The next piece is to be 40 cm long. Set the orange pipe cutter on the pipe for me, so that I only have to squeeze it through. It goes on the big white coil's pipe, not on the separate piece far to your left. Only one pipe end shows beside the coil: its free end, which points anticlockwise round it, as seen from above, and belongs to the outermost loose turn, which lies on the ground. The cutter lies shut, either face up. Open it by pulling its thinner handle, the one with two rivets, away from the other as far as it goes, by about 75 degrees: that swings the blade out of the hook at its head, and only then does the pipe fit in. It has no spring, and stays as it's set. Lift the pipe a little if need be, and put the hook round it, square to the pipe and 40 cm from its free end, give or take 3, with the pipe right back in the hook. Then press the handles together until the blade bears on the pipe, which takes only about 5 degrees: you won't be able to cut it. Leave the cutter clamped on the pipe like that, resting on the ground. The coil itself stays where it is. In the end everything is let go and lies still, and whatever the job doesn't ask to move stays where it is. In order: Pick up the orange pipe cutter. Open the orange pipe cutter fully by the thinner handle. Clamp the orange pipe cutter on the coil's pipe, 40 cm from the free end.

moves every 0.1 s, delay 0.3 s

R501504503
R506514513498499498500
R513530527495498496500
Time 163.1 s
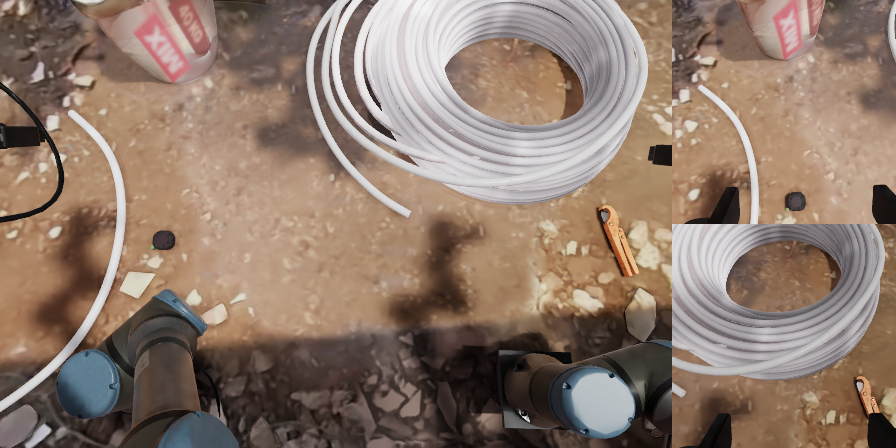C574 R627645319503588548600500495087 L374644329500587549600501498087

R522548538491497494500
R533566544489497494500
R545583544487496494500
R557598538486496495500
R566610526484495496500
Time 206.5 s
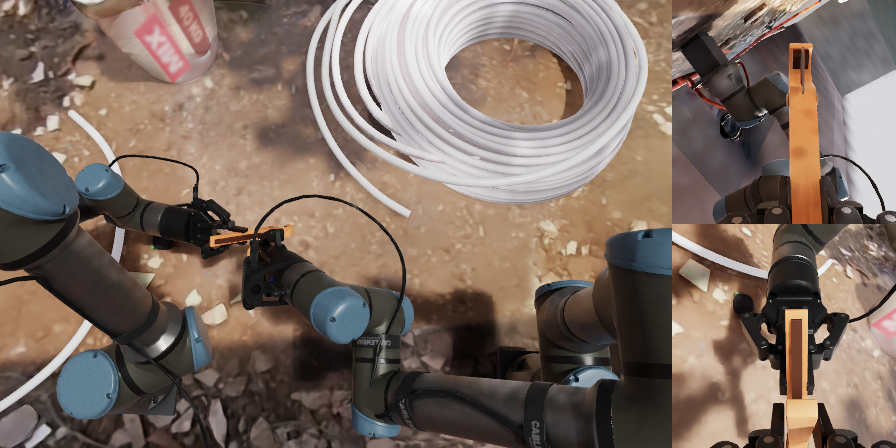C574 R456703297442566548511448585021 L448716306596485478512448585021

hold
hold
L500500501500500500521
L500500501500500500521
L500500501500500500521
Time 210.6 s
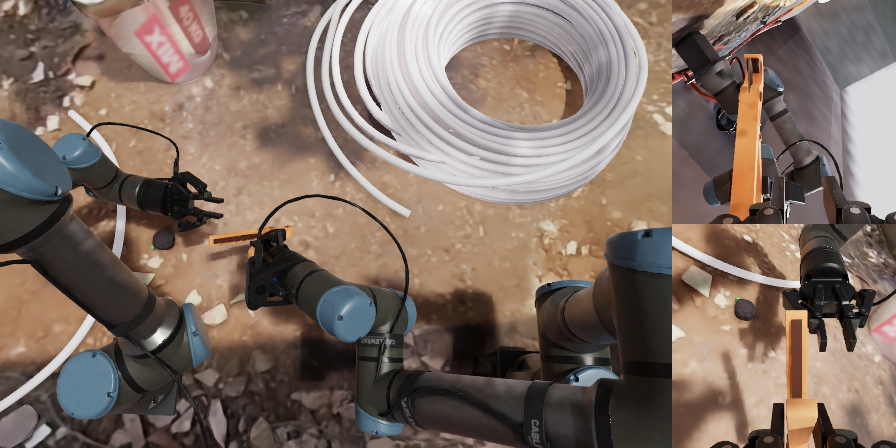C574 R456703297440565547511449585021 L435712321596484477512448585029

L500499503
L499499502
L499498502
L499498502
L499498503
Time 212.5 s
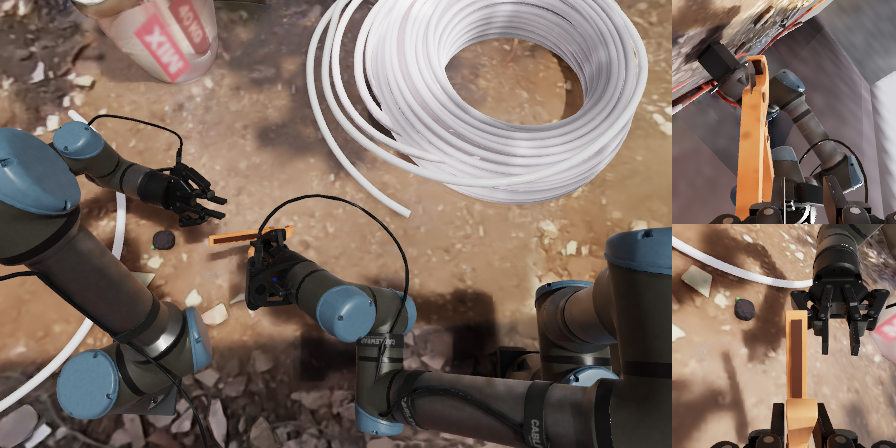C574 R456703297440565547511449585021 L439711317592500461529432567029

L503499489547530519500
L501493499544527517500
L500489505539522514500
L500487507531517511500
L500490505519511507500
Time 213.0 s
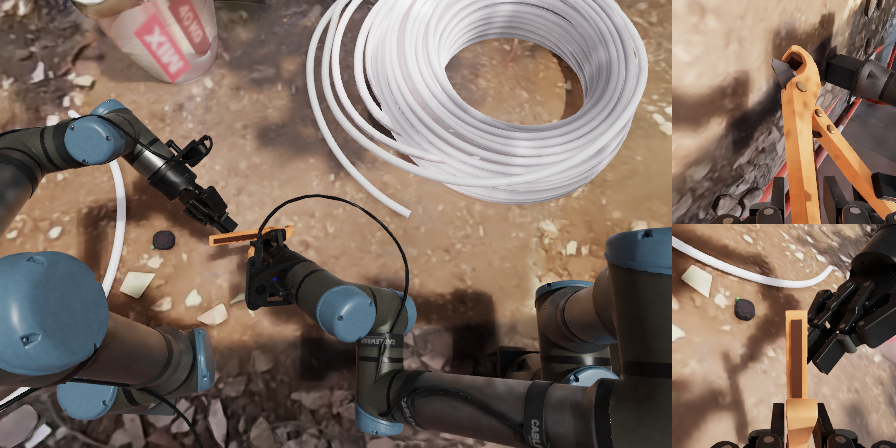C574 R456703297440565547511449585021 L442712309563555445562422494029

L500495503508505503500
hold
hold
hold
hold
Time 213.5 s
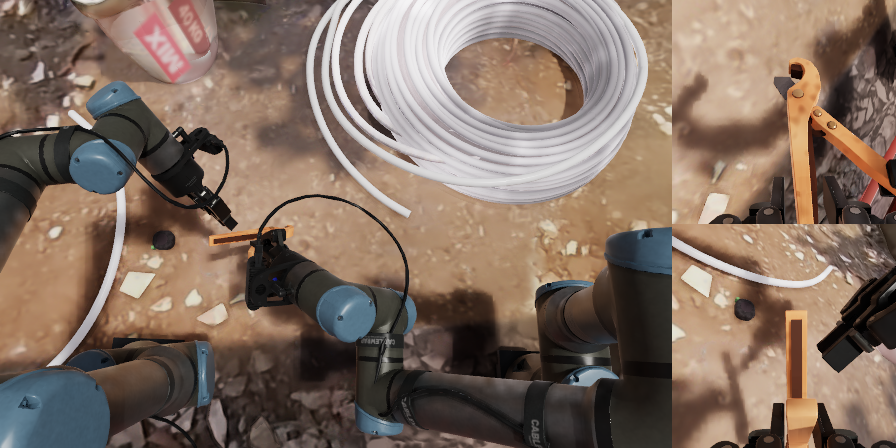C574 R456703297440565547511449585021 L442708311545579458565439455029

L502504498
L504508495501499501500
L506510493
L505509494
L505508495501500500500
L504508495
L504507495
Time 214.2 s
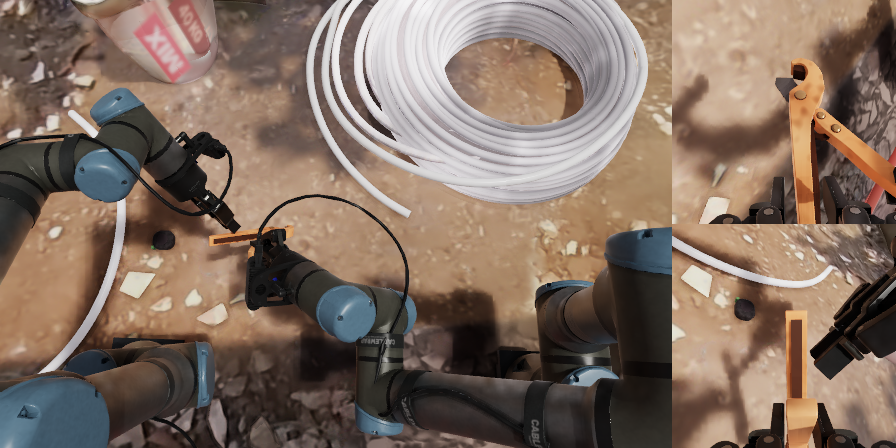C574 R456703297440565547511449585021 L443711309544580460566441454029

L503506496
L503505497
L503505497
L503505497
L503505497
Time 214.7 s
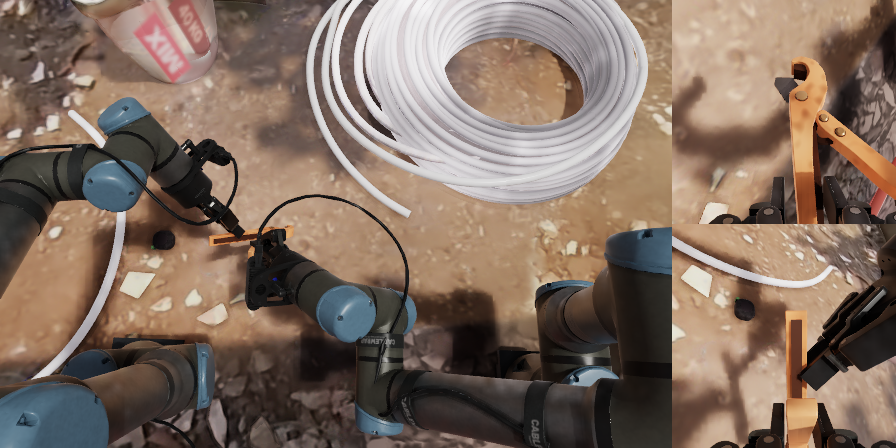C574 R456703297440565547511449585021 L445714308544581461566441454029

L503505498
L503505498
L502504498
L502504497
L502503497
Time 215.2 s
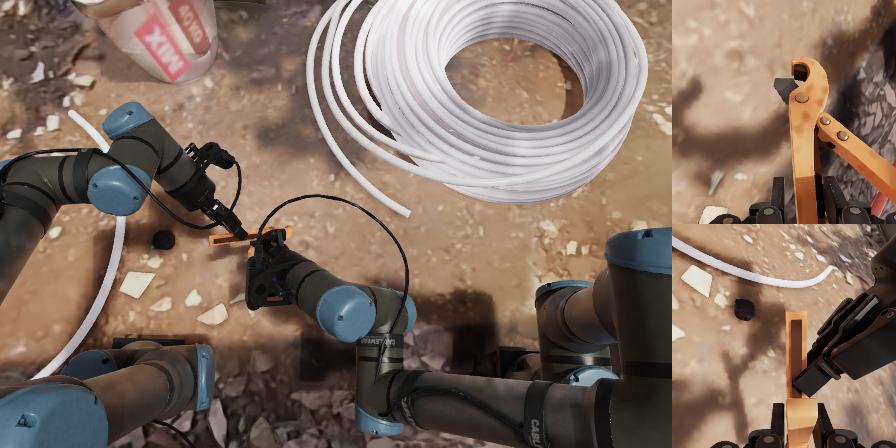C574 R456703297440565547511449585021 L446716307544581461566441454029

L502503498
L501503498
L501503498
L502503498
L502503498
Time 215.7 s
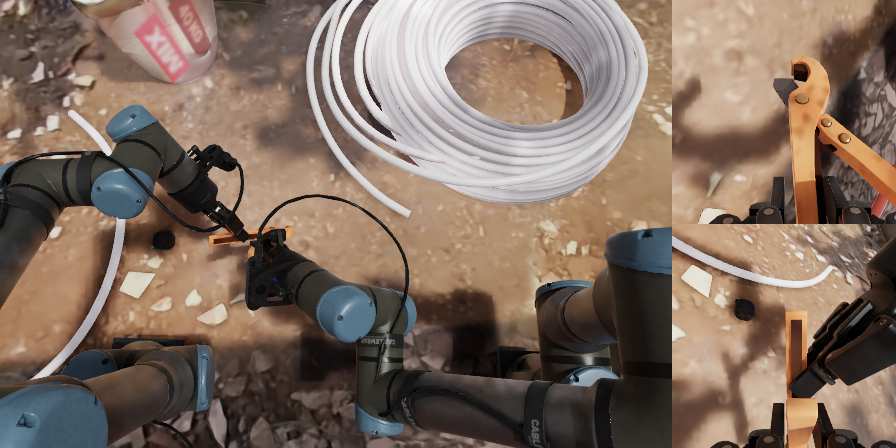C574 R456703297440565547511449585021 L446717306544581461566441454029

L502504498
L501503498
L502503498
L502503498
L501503498
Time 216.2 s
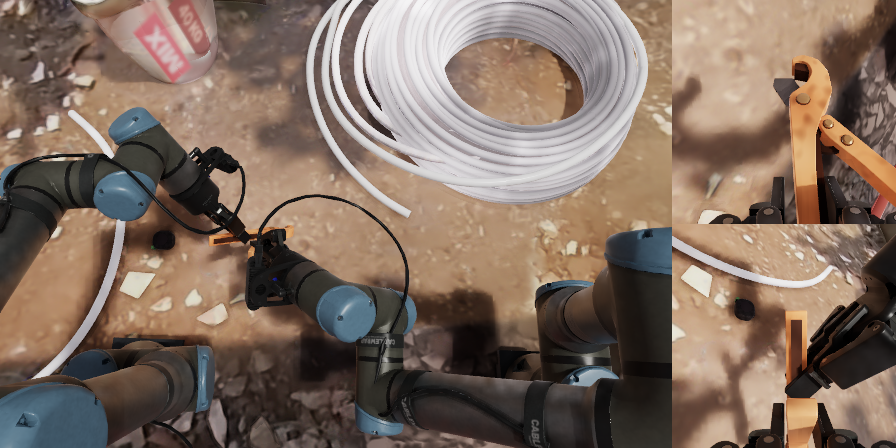C574 R456703297440565547511449585021 L447718306544581461566441454029

L500502499
hold
L500501499500499500471
L500501499500499500471
L500500499500500500471
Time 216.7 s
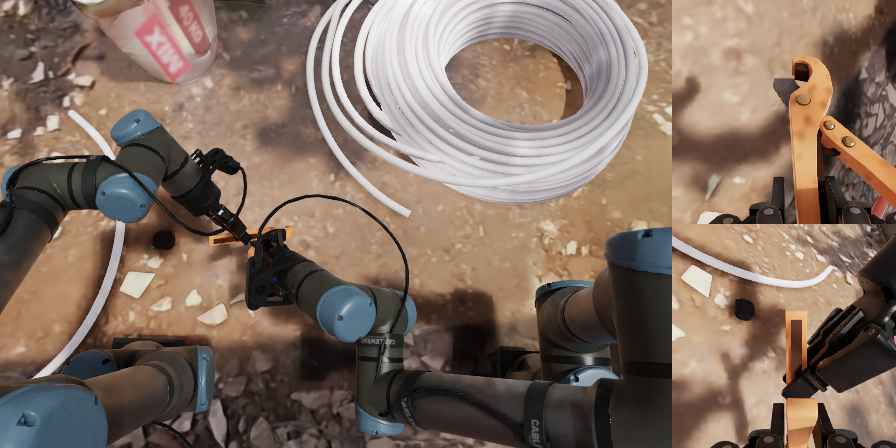C574 R456703297440565547511449585021 L447718305544581461566441454029

L500500500500500500479
L500500500500500500479
L500500500500500500479
hold
hold
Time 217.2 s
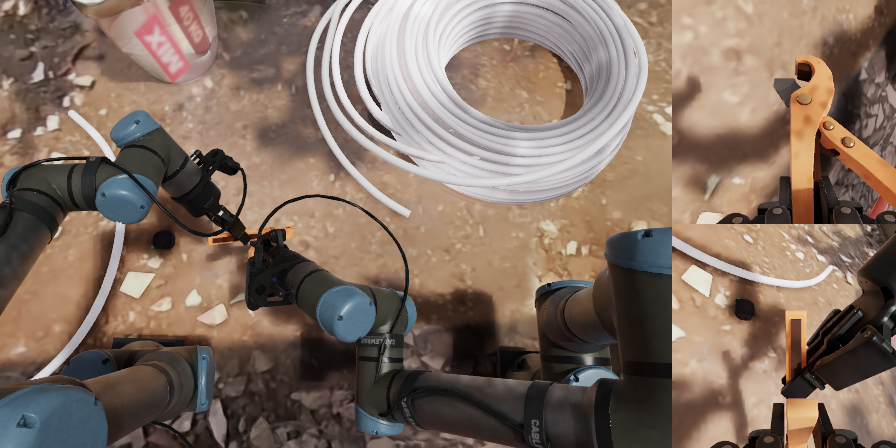C574 R456703297440565547511449585021 L448719305545581461566441454021

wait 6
R503499500501498503490 L500501501500502497490
R505499499501497505490 L499502502500504495490
R506500499501496506490 L499503502499504493490
R505501499500496506490 L498503502499504494490
R504501500501496506490 L499502502499503495490
R504500500501497505490 L499502502500503496490
R503501500501497503490 L499502502500502497490
R503501499500498503490 L499502502499502496490
